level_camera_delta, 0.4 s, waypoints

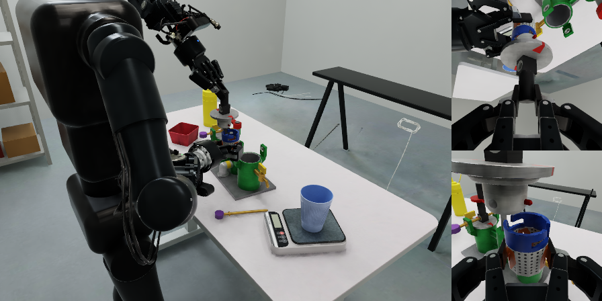R 16 456 877, 50 19 84, 86 -6 -50, 51. L -9 307 891, 62 75 -25, 38 0 92, 22. Camera 652, 0 48 88, 100 0 0

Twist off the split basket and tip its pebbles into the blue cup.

R594502423480508478459 L499501500500500500478
